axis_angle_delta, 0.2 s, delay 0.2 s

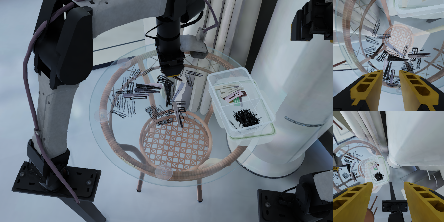R 275 -255 309, 46 -2 -89, 2 -100 3, 60. L 327 53 115, 7 -5 -100, -95 -31 -5, 32. Camera -199 1 695, 54 7 -84, 12 -99 0

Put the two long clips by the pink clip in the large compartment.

right position: 0.0 0.0 0.0; rotation: 0.79 0.06 0.62 0.1; gripper: 6.0
left position: -0.4 6.9 -0.1; rotation: 0.13 0.17 -0.98 6.6
